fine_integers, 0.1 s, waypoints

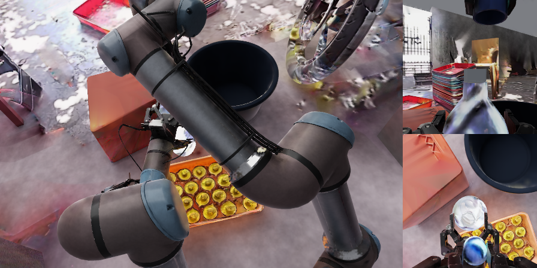R 605 44 452, -1 4 -100, -34 -94 -3, 33. L 643 45 316, 95 -31 1, -31 -95 0, 79. Camera -6 0 1062, 55 -3 -84, -20 -98 -9
60529,4371,45197,-30587,5387,238,3310,64276,4512,31577,20445,-3280,20555,7886

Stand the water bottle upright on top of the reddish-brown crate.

61794,5128,43716,-31046,4964,-17,0,64241,4517,31616,20517,-3289,20554,3946
